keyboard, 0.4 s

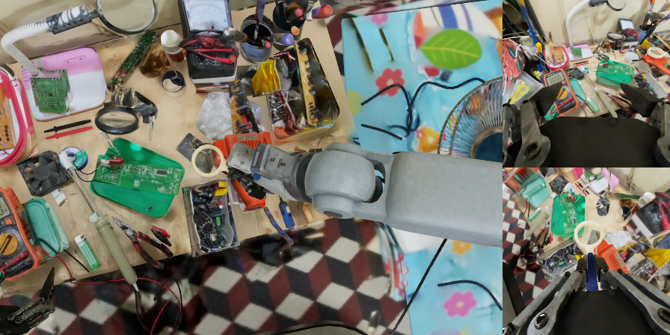R -34 896 128, -52 83 18, 33 0 95, 14. L -381 813 -48, 4 60 80, 100 0 -5, 101. Camera 1059, 0 99 14, 100 0 0

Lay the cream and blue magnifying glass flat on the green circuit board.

R> a46 f5 s4 q4 x14
